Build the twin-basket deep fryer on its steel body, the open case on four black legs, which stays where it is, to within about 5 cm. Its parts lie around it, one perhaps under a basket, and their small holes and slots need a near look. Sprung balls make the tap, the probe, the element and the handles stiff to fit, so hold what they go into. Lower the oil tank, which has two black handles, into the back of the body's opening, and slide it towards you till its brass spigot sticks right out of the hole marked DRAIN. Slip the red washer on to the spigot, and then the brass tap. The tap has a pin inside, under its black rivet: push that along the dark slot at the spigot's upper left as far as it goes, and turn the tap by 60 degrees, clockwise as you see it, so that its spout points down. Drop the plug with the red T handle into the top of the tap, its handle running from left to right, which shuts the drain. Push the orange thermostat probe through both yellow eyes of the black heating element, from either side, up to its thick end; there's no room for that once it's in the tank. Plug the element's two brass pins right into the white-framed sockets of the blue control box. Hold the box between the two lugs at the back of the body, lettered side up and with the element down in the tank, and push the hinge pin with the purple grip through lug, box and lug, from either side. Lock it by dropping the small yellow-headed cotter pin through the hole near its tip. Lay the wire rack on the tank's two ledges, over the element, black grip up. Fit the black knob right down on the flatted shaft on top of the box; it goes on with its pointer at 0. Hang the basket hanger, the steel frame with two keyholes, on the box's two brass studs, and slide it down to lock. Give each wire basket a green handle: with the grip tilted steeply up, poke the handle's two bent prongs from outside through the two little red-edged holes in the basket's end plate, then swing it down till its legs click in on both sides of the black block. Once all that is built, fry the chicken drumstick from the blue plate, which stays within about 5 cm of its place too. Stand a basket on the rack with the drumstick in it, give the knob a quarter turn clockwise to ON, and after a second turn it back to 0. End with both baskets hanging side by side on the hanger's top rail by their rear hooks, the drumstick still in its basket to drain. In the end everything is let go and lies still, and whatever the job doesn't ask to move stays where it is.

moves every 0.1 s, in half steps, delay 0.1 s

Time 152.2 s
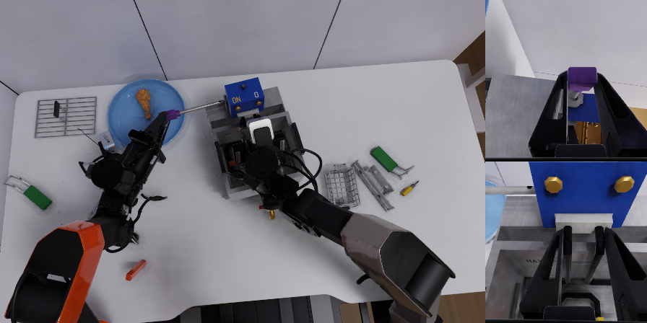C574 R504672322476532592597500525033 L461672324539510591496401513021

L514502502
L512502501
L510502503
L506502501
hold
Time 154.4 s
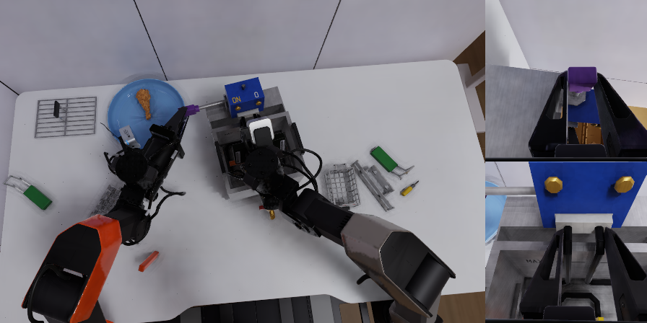C574 R504672322476532592597500525033 L471672327540510591496401512021

L514502504
L514502504
L516504504
L518504504
L514504504
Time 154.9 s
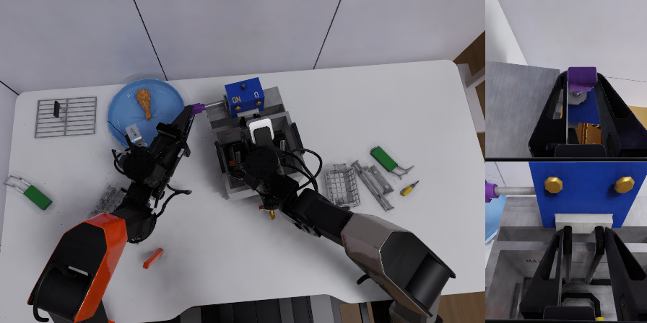C574 R504672322476532592597500525033 L475672328540510591496401512021

L514504504
L516504504
L516504504
L514504504
L508504503
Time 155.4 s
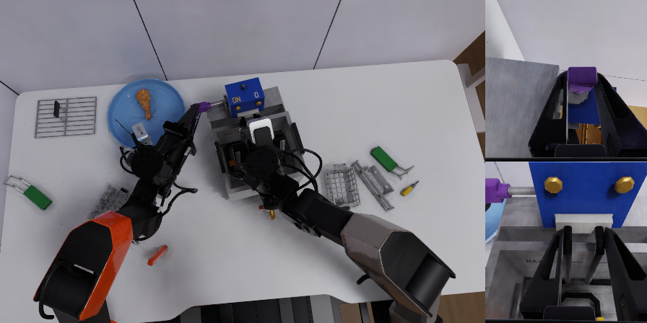C574 R504672322476532592597500525033 L478672329540510591496401512021

L504504502
L502504500
L502504500
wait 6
L500500500500502500490
L498496498
L498496500500500498514
L500496498500500498509
L498496498500502500506
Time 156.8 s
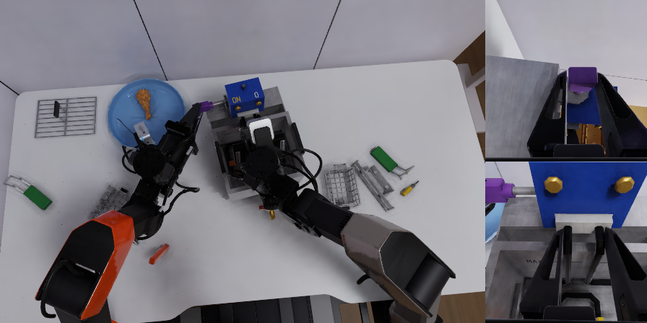C574 R504672322476532592597500525033 L478672329540510591495401513030

L498494498
L498492500
L498490500
L482492496
L467494492502498500500
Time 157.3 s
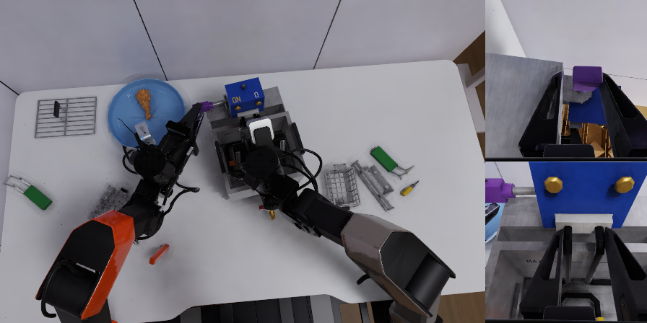C574 R504672322476532592597500525033 L478672329541510590495401513030

L457494489
L459500487
L475500491500498500470
L488498497500498500470
L498500498500500500484
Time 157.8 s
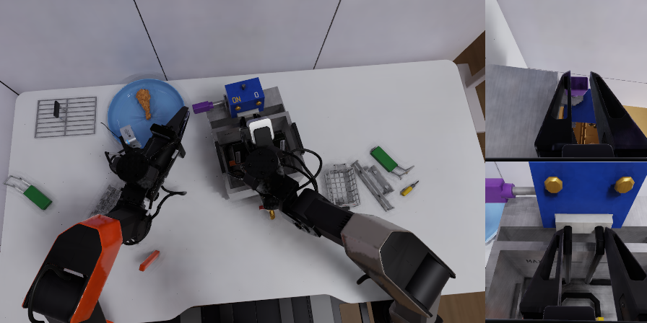C574 R504672322476532592597500525033 L471671327540509591495401512000

hold
hold
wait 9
L510504503500502502500
L520508504500506504500
L527508507500504504500
